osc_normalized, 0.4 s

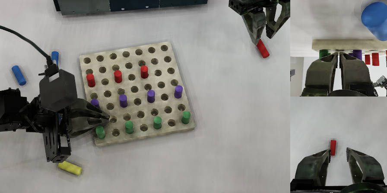R 426 -215 54, -35 -7 -93, -44 89 10, 30. L 264 83 28, 16 -81 -56, 98 19 0, 2. Camera -1 5 702, 42 0 -91, 0 -100 0

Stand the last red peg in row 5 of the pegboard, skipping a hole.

[0.008, -0.022, -0.056, -0.071, 0.031, -0.059, 0.10, 0.002, 0.000, 0.000, 0.000, 0.000, 0.008, 0.94]
